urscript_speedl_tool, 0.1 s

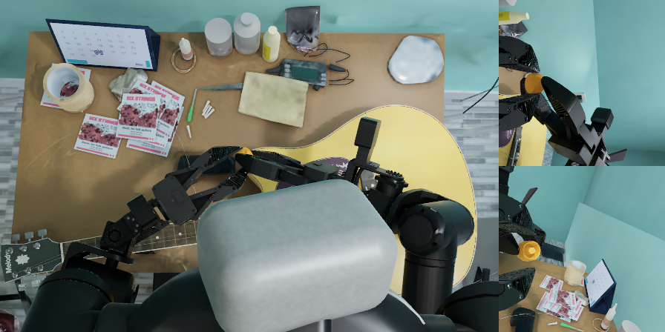R -6 1023 186, -89 28 37, 39 88 27, 46. L -14 1022 182, 83 3 55, 55 2 -83, 28. Camera 1308, 0 99 16, 100 0 0

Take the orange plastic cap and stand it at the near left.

speedl(in_tool([-0.001, -0.002, -0.058, 0.00, 0.00, 0.00]), a=5) # right
rq_move(128) # right
speedl(in_tool([0.000, 0.005, -0.067, 0.00, -0.11, -0.02]), a=5) # left
rq_move(197) # left
